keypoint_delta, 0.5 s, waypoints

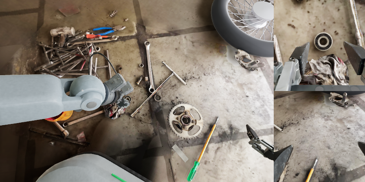R 439 489 20, 14 59 80, 98 1 -18, 101. L -52 638 168, 29 94 19, 55 0 -84, 55. Camera 704, 0 95 30, 100 0 0

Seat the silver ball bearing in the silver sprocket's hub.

L499547504497500505502499497
